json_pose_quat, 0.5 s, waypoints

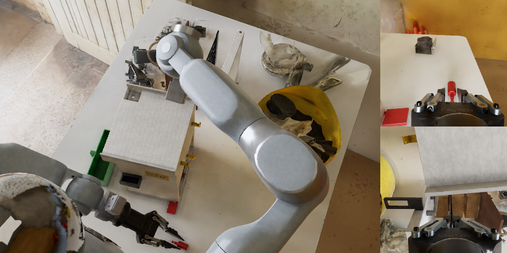R 608 52 195, 40 6 -91, -15 99 0, 4. L 227 -96 13, 10 -87 -48, -99 -12 0, 25. Camera 43 -229 1156, 40 22 -89, 47 -88 0
{"right": {"position": [0.608, 0.052, 0.195], "rotation": [0.207, -0.072, 0.976, 0.017], "gripper": 0.004}, "left": {"position": [0.227, -0.096, 0.013], "rotation": [0.339, 0.644, -0.570, 0.381], "gripper": 0.025}}

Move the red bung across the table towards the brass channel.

{"right": {"position": [0.606, 0.051, 0.163], "rotation": [0.198, -0.076, 0.977, 0.016], "gripper": 0.000}, "left": {"position": [0.220, -0.059, 0.059], "rotation": [0.339, 0.643, -0.570, 0.383], "gripper": 0.036}}
